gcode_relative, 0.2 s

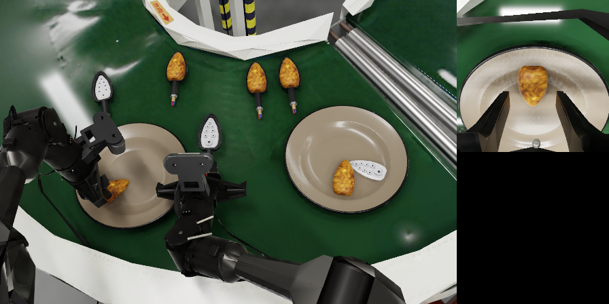R 380 129 46, 87 -1 -50, 1 100 0, 14. L 335 336 58, 5 -8 -100, 79 61 -1, 54. Camera -12 -6 856, 46 10 -88, 4 -99 -10

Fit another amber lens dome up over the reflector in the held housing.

T1 G91 G1 X0.0 Y0.0 Z0.0 A0.0 B0.0 C0.0 S0.0
T2 G91 G1 X0.3 Y0.0 Z-11.4 A0.0 B0.0 C0.0 S54.0
